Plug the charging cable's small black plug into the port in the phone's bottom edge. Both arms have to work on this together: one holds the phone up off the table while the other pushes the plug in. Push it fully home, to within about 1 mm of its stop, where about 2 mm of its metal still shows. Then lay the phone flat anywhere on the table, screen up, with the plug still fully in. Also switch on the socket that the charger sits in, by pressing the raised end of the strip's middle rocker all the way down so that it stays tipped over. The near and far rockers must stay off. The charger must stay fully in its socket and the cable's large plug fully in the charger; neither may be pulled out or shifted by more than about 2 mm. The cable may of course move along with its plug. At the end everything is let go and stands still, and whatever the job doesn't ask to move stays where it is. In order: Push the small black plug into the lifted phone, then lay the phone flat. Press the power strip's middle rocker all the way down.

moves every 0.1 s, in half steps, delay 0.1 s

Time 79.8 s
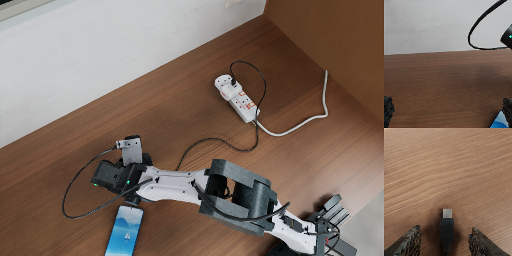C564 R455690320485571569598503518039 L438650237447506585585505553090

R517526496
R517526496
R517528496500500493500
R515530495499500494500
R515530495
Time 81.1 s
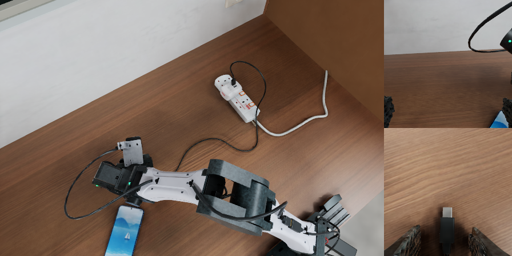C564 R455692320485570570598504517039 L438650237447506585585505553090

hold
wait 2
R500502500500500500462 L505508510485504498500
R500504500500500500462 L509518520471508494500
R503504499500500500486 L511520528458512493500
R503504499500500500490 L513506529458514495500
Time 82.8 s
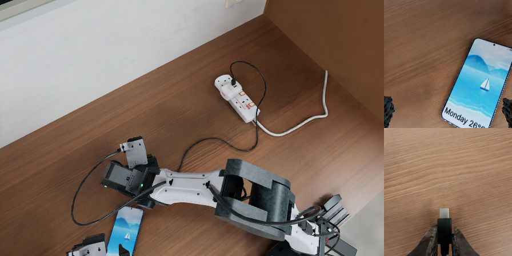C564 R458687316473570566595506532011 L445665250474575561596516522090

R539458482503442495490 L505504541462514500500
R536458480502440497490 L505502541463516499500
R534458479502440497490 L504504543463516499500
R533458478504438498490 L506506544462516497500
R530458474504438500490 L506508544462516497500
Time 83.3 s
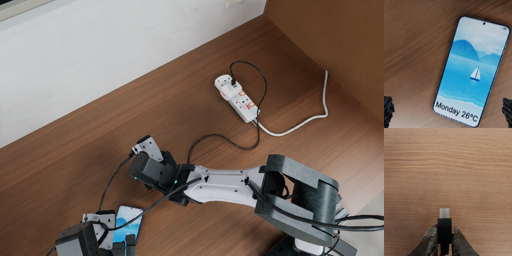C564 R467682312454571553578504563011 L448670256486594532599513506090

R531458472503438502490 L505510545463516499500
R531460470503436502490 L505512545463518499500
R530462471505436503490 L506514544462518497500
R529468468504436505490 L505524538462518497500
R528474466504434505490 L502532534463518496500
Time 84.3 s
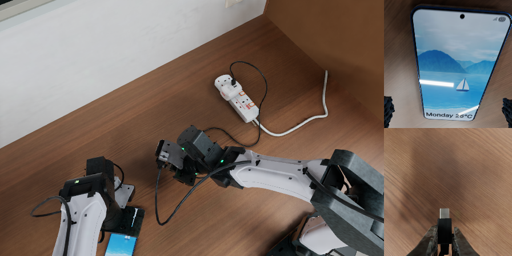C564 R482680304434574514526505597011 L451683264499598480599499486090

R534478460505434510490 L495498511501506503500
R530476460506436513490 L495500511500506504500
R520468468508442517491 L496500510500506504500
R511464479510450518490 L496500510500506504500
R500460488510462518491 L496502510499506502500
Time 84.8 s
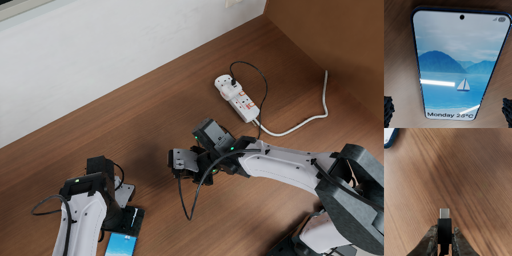C564 R492682297435575489494509599011 L451683264498598480599499485090

R496460495512468519491 L498500511
R498466496508470517491 L498500511
R503470495507472516491 L498502511
R502472497507470516491 L498502511
R503476495506472513491 L499502509
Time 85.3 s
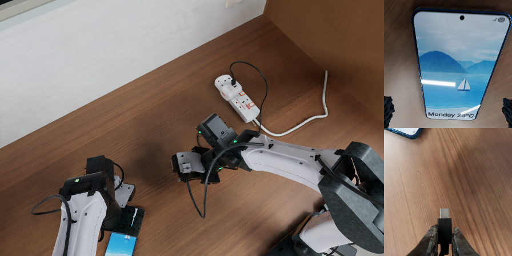C564 R494680295436574480477507597011 L451682265498598480599499485090

R497478498504478512491 L499502509
R492476502506486513491 L497502508
R491478504503490514491 L497502508
R491478504503494511491 L499504509
R491478504503494511491 L497504508
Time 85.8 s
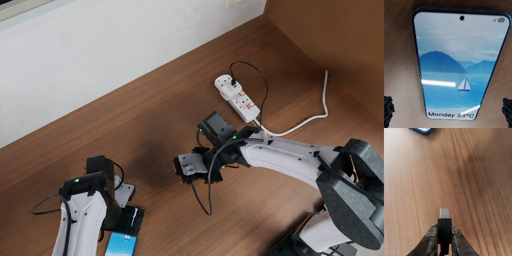C564 R496680294437573475468505595011 L451682265498598480599499485090

R491480504501496510491 L497502508
R491480504501496510491 L497502508
R491480504501496510491 L497504508
R491480504501496510491 L497504508
R491480504501496510491 L499502509
R492482505502496508491 L499502509
R495486504501498506491 L497504508
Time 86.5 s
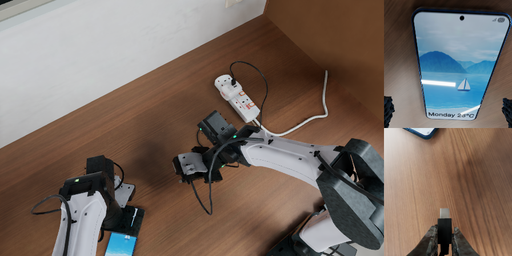C564 R495679294435572474467504594011 L451682265498598480599499484090

R497490501 L497502508
R500494500 L497502508
R500494500 L499502509
R500494500 L499502509
R500494500 L497502508
R500494500 L499502509
R500494500 L497504508
R500494500 L497504508
R500496500 L497504508
R500496500 L497502508
R500496500 L497502508
R500496500 L499504506
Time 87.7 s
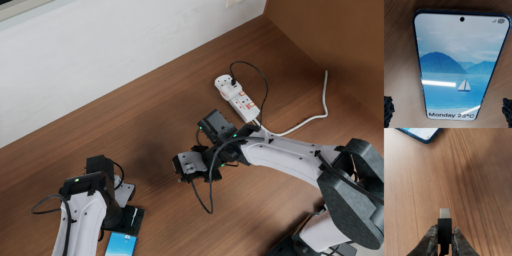C564 R495678294435571474466504594011 L451682265498598480599499484090

R500496500 L499504506
R499496502 L499504506
R501496503 L499508502
R502496501 L501512498
R500496500 L503516492
R500496500 L504520486
R499496502 L505520484496504502500
R499496502 L505516484498506503500
R499496502 L505514484499506502500
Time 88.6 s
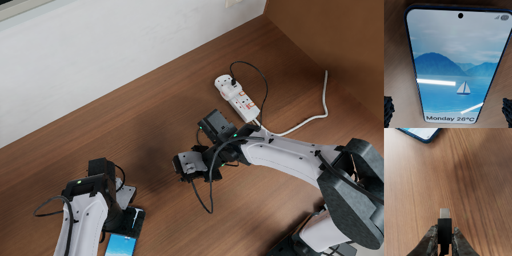C564 R495678294435571474467504594011 L451685264498598479599498484090

R500496500 L505512484
R499496502 L504508486
R500496500 L503506488502504504500
R500496500 L502506489502504504500
R500496500 L501506494504504505500
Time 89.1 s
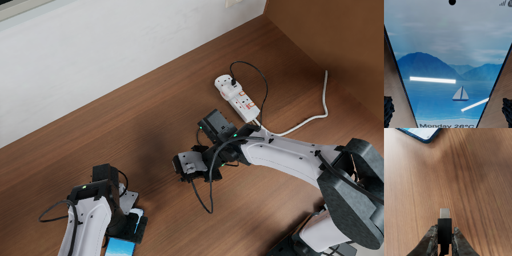C564 R495678294434571474467504594011 L452689260498597477598498483090

R500496500 L501506494503504502500
R499496502 L503506492503504502500
L501504494503504502500
L500506496
L501506498
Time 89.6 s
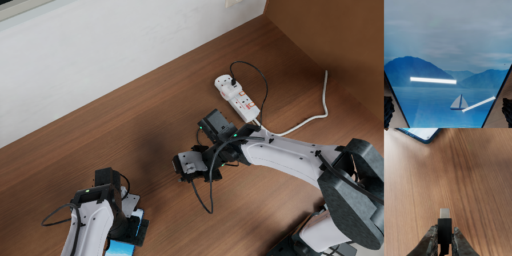C564 R495678294434571474467504594011 L452692259498597478598498482090

hold
L499504497
L501506498
L501508498
L500500500500500500500
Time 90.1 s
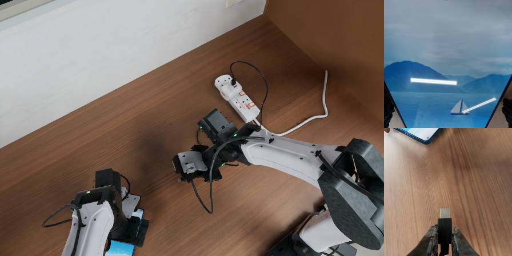C564 R495678295434571474466503594011 L452692259497598478598499482090

hold
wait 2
L499500502502500501471
L499500502502500501471
L500500500500500500484
L500500500500500500484
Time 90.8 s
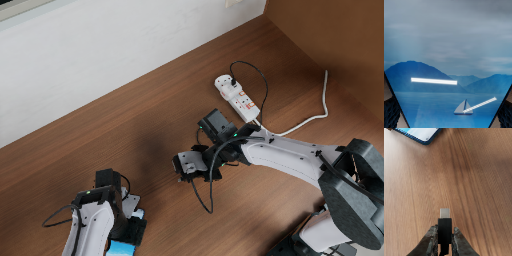C564 R495678295434571474467503594011 L452692259497598478598499482078

L500500500500500500484
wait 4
L499478502
L500454500
L499442509502488501490
L496436521508478503490
L498438527512464503490
L499442525512452503490
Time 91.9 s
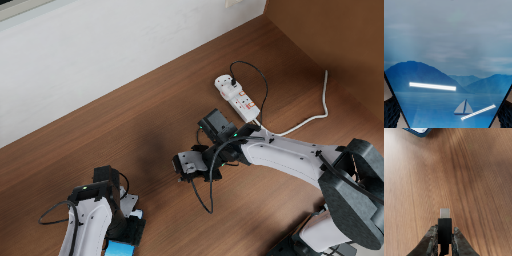C564 R495677295434571474467503594011 L452687258498596474599498486078

L501448524511444502490
L500450523511440502490
L500458523511436502490
L500464523509436501490
L500470526509434501490
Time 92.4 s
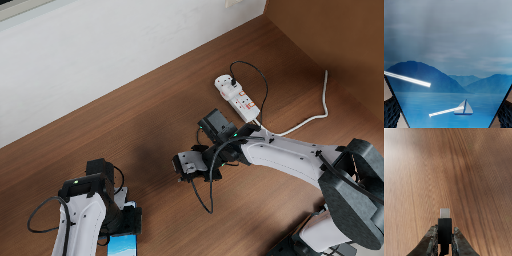C564 R495677295434571474467503594011 L453681261504597476599500516078

L499476528507434500490
L500482526506434499490
L500488526503434499490
L501492524501436498490
L501496524501436498490
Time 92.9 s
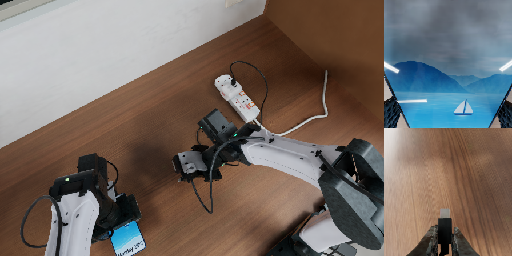C564 R495677295434571474467503594011 L453678265510598482587500550078

L500498523499434497490
L499498525501434498490
L499498528502434497490
L498498529502434497490
L499498532502434497490
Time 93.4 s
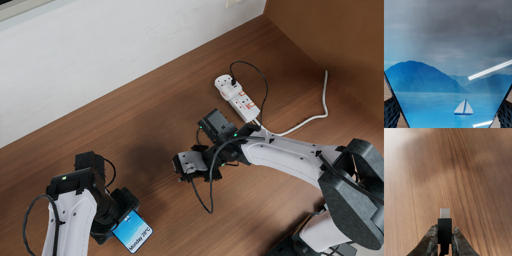C564 R495677295434571474467503594011 L454678267516598486564501577078

L498498534501434498490
L500498535501434498490
L500496535502434497490
L499496537500436496490
L500496535500436496490
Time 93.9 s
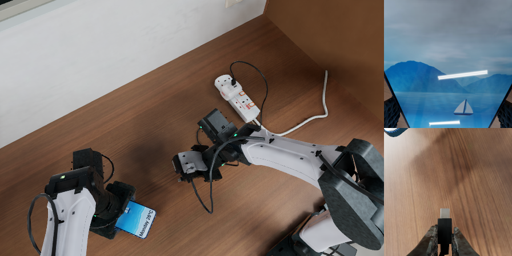C564 R495677295434571474467503594011 L455678272519598493529501596078

R487500494 L499498537502436497490
R476500490 L500498535500434496490
R469500490 L502496532499438497490
R465502488 L501496529499444497490
R471506489 L500496526499452497490
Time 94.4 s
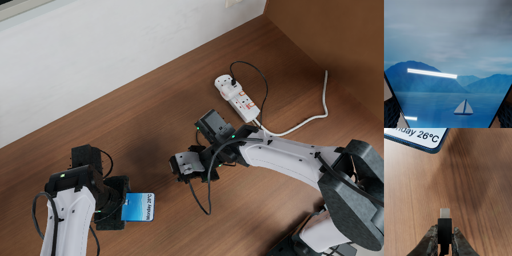C564 R491676293433569474465502594011 L455678276519598500493501600078

R483512494498504496491 L501496522500466496490
R485516498499504494491 L502496520502472497490
R483518497499504494491 L502498523502472497490
R480518495499504494491 L502498523501472498490
R480520495498504492491 L504498521499470497490
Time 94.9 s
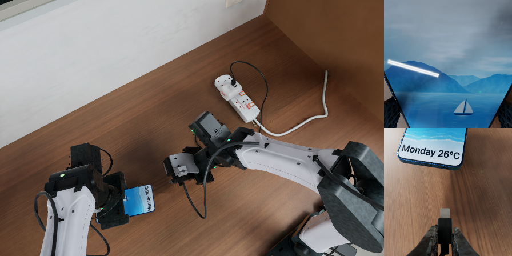C564 R488675292432568474465501594011 L455678278519598503477502597078

R484522495498504492491 L504496521501474498490
R489524498498504492491 L503496518501482498490
R494526499498504492491 L504496517501490498490
R496526500498504492491 L505496515503494499490
R496526500498504492491 L506498513
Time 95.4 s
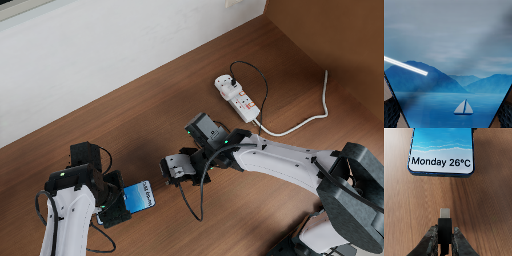C564 R486674292432568474466501594011 L455678279519598504466503594078

R496526500498502492491 L505498510
R496526500498502492491 L505498510
R496526500498502492491 L505498510
R498526499498502492491 L505498510
R497526498498502492491 L505498510
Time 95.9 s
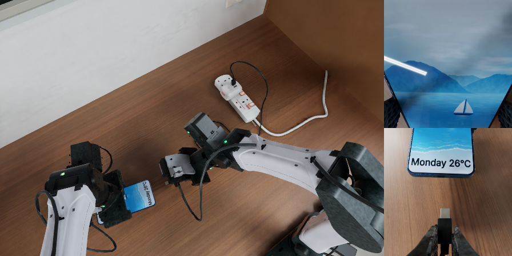C564 R486674292432568474466501594011 L455678280519598505465502594078

R498526499498502492491 L504498509
R498526499498502492491 L502498508
R498526499498502492491 L501498506
R498526499498502492491 L501498506
R497526498498502492491 L501498506
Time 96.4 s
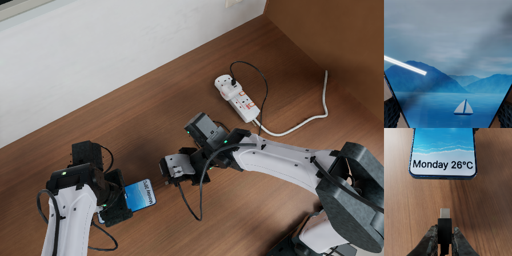C564 R486675292432569474466501594011 L455678280519598505464502593078

R498520499499502494491 L501498506
R497510501 L501500506
R499506502 L501500506
R500508500
R500508500
R500508500
R500508500
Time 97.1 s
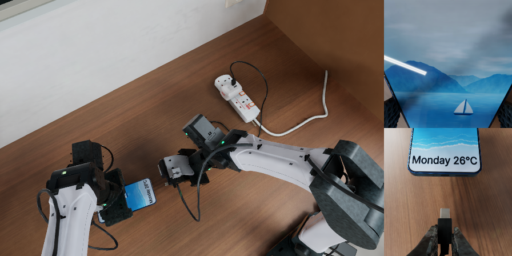C564 R486676292433570474466502594011 L455678280519598505464502593078

R500508500
R501508498
R501508498
R493510496
R485510491
R486510492
R488510493499502494491
R486508496
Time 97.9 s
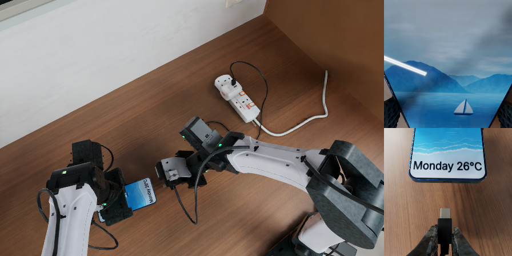C564 R484677291434570474466502594011 L455678281519598505464502593078

R483506497
R483506497
R483506497
R482508496
R488506497
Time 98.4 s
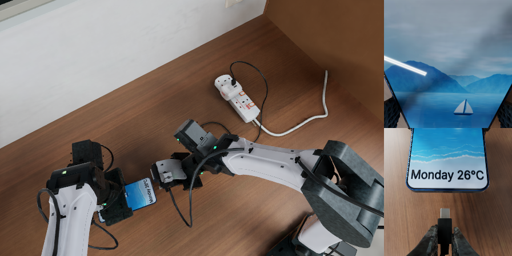C564 R481678289434571474466502594011 L455678281519598505464502593078

R493506500
R496504502
R497504501
R497502501
R497504501
R497502501
R497504501
R494502501
R491502499
R488500500
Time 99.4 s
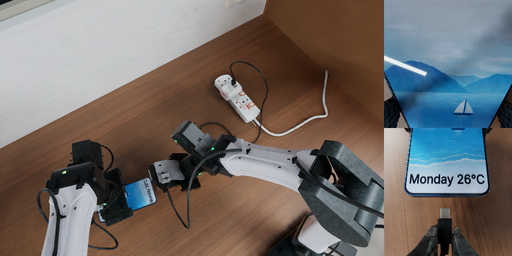C564 R480678289434571475467503594011 L455678281519598505464502593078

R487502499
R491502499
R496504500
R497504501
R497504501
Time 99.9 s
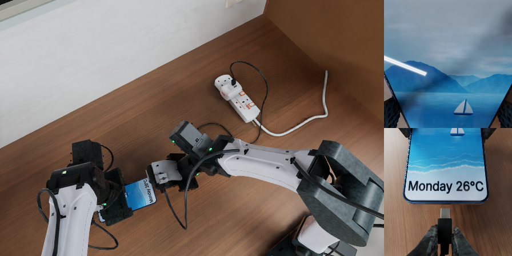C564 R479678289434571474467503594011 L455678281519598505464502593078

R497504501
R497504501
R497504501
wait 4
R496498500
R494498499
R492498497
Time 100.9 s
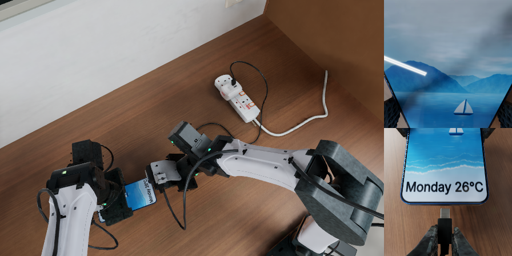C564 R478678289435571475467503594011 L455678281519598505464502593078

R492498497
R496500500
R497498498
R497498498
R497498498
R497498498
R497498498
R498498496
R498496496
R498496496
R497496498
R498496496
R498496496
R498496496
R497496498
R498496496
R498496496
R497496498
R498496496
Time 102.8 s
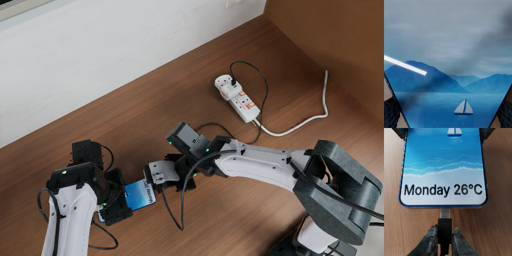C564 R477679289435572476468503595011 L455678281519598505464502593078

R497496498
R497496498
R498496496
R498496496
R498496496
R498496496
R498496496
R498496496
R498494496
R498492496
R498492496
R498490496
R499488494
R499488494
R499488494
R499488494
R499488494
R498488496
R498488496
R498488496
R498488496
R498488496
R498488496
R498490496
R498490496
R498490496
R498490496
R498490496
R498490496
R498490496
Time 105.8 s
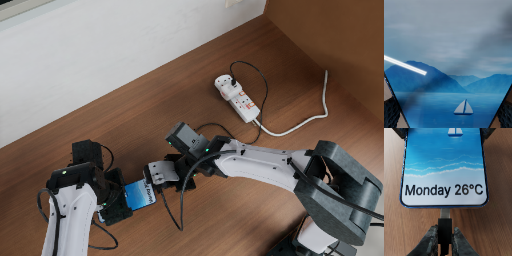C564 R477678289436572476468503595011 L455678281519598505464502593078

R498492496
R498496499
hold
R498496499
R498494499
R498494499
R498492496
R498490496
R498490496
R498490496
R497490498
R498490496
R497492498
R497492498
R497492498
R495492497
R495492497
R497492498
R497492498
R497492498
R497492498
R497492498
R489486491499496506491 L511498502500502496490
R485480486497494508491 L521496504503504492490
R483480485497494508491 L523496505504504490490
R481476481496492510491 L531494507503504488490
R478472479495490511491 L537492509504504486490
R474470477496488514491 L541492509506506483490
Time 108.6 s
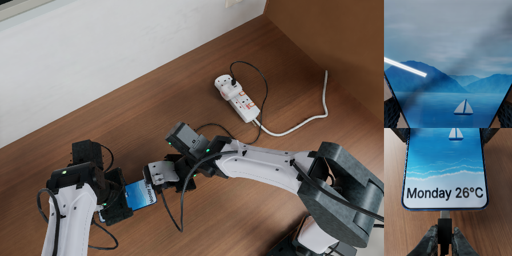C564 R477677288436573476468503595011 L456678281520598505465502594078

R471468475495488516491 L546490512507506481490
R467466470495486516491 L551490513506506478490
R467466470495486516491 L551490513505506480490
R468466471494486517491 L551490513505506480490
R468464468494486517491 L553488514506506478490
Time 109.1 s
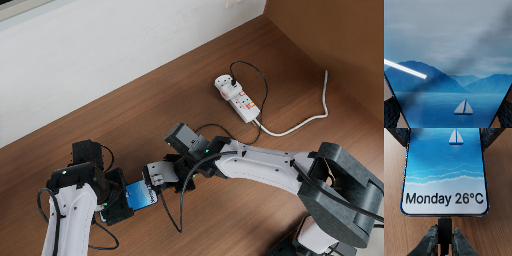C564 R477677288436573476468503595011 L456677281521598506465502594078

R468464468492486516491 L553490514506506478490
R468464471494486517491 L553490514506506478490
R468464471494486517491 L553490514506506478490
R470464469494486517491 L553490514506506478490
R470464469494486517491 L553490514506506478490
R470464469494486517491 L553490514506506478490
R470464469494486517491 L553490514506506478490
R470464469494486517491 L554490515506506478490
R476472478496488514491 L536492510504504486490
R484482488497492508491 L517496506503502492490
R490488494499496506491 L503498502501500498490
R496496500501498503491 L491502499500498504490
R494496499501498503523 L491502499
R494496499501498503523 L494502499
R496498500501500503516 L494502499
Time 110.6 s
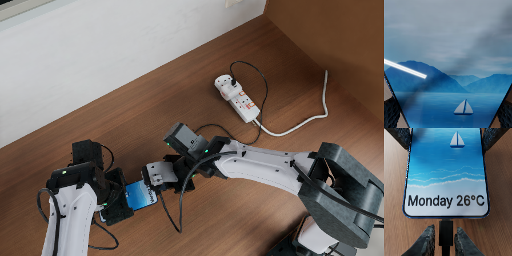C564 R476675287435571474466503594024 L456677281521598506465502594078

R509520515503506495500 L495502497
R515534521503508488500 L495502497
R517538522504510486500 L495502497
R519538523504510486500 L495500497
R519540523504510486500 L495502497
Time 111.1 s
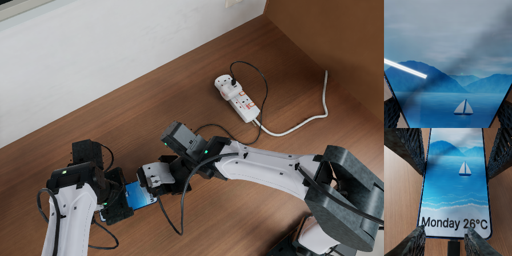C564 R473671285432567471463502593032 L456677281521598506465502594078

R526522526504510486500 L495502497
R533504527504510486500 L495502497
R537486535506512487500 L495522497
R534478540508512491500 L495544497
R540494553509524489500 L497564489
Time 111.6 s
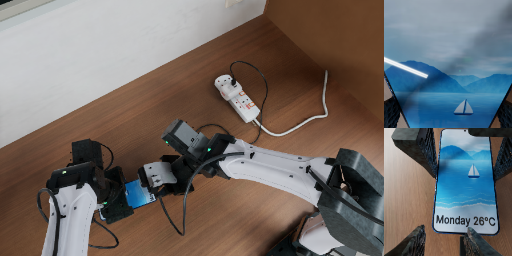C564 R475666283433567469463505593032 L456678283520598509465499594078

R547512562509534489500 L502576478489500498490
R558532569507546485500 L502572478489500498490
R569554575503558480500 L501560479491500499490
R577572578499566476500 L500544481491500499490
R579576582497570475500 L500534481493500500490
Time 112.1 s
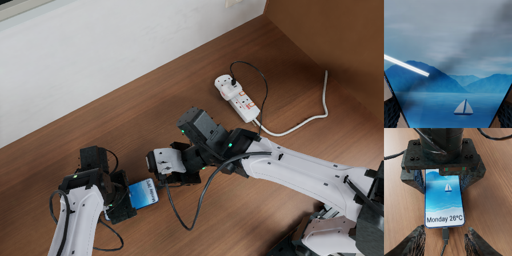C564 R479657291424563483477498597032 L456688283520598509465499594078

R581574583494572475500 L500530481494500499490
R581572585496574476500 L500528481494500499490
R582572584495574478500 L500524481494500499490
R585574583495574478500 L500520481494500499490
R587574584493576477500 L502518482492500497514
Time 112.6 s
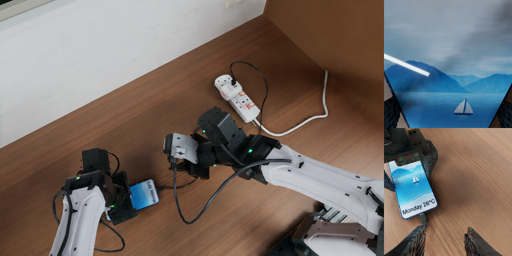C564 R486657301422562507509500600032 L456691283519598509465499594078

R588572585493576477500 L501516484492500497513
R591572585495578478500 L501516484494500499510
R594572584496578479500 L501516484494500499500
R598574584495578481468 L499508486494500499500
R600576585495578481468 L500500488494500499500
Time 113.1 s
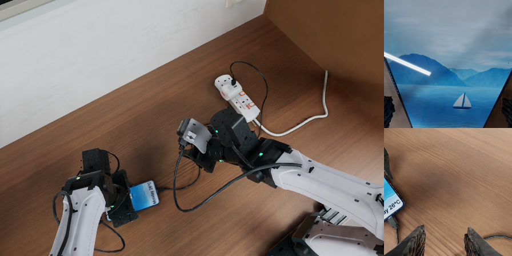C564 R493659313427561531541503591021 L456691283519598509465499594089

R605576586494580480490 L499490490494500499500
R607578582494580480500 L498480496
R609580582494580480500 L495464497
R612586578494580480500 L495450492
R614592578492580479500 L489442479
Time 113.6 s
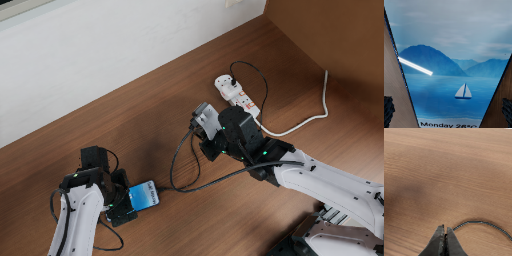C564 R502659326440560553569505572000 L456688282520598506465502594089

R602590556490564478500 L488450485
R603586554490564478500 L480440478506500501500
R605582558492566479500 L470438461
R613584568492574479500 L461432445
R616578571494578480500 L467450458
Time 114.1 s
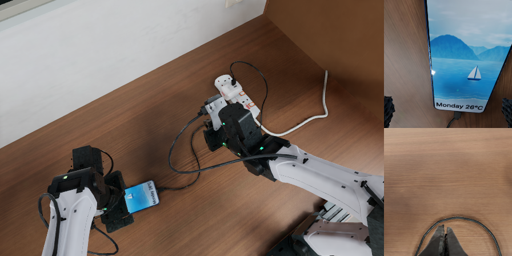C564 R510664336457562565586507550000 L454679278520598505464503593089

R615564573497580482500 L482476468
R613552577501580484500 L494500475
R613546577502580485500 L497504475494504499500
R614550575502578485500 L496504476
R613552572503574483500 L496504476
